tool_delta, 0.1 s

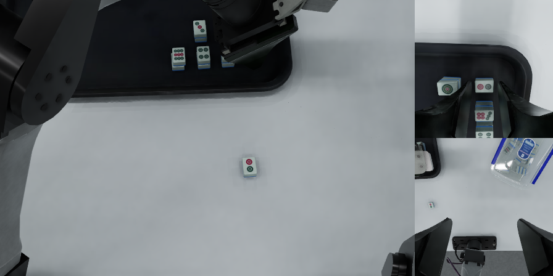R 274 404 386, 0 87 49, 100 0 -1, 87. L 73 691 465, 56 83 4, 7 -1 -100, 34. Camera 717, 1 90 43, 100 -1 0

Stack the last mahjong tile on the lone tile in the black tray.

R500500500 L518503472500500499502
